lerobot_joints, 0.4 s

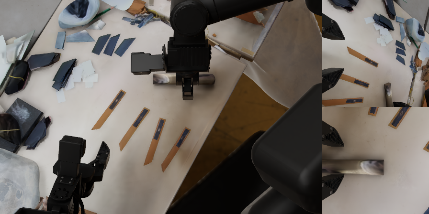R joints -72 -21 94 -82 -121 72 -47, 354 -59 21, -4 -5 -100, 78 -62 -1, 55. L joints -70 89 -102 -129 63 24 -2, 359 235 105, 43 -48 -77, -74 -67 0, 55. Camera 147 192 1205, 16 -13 -98, -62 -79 0
{"right_j1.pos": -71.9, "right_j2.pos": -20.5, "right_j3.pos": 94.0, "right_j4.pos": -81.6, "right_j5.pos": -120.7, "right_j6.pos": 72.3, "right_j7.pos": -46.8, "right_grip.pos": 51, "left_j1.pos": -70.5, "left_j2.pos": 88.7, "left_j3.pos": -102.2, "left_j4.pos": -129.2, "left_j5.pos": 62.7, "left_j6.pos": 24.2, "left_j7.pos": -1.7, "left_grip.pos": 51}

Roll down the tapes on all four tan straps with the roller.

{"right_j1.pos": -80.6, "right_j2.pos": -23.0, "right_j3.pos": 96.6, "right_j4.pos": -87.1, "right_j5.pos": -135.3, "right_j6.pos": 71.7, "right_j7.pos": -54.4, "right_grip.pos": 52, "left_j1.pos": -70.5, "left_j2.pos": 88.7, "left_j3.pos": -102.2, "left_j4.pos": -129.2, "left_j5.pos": 62.7, "left_j6.pos": 24.2, "left_j7.pos": -1.7, "left_grip.pos": 52}
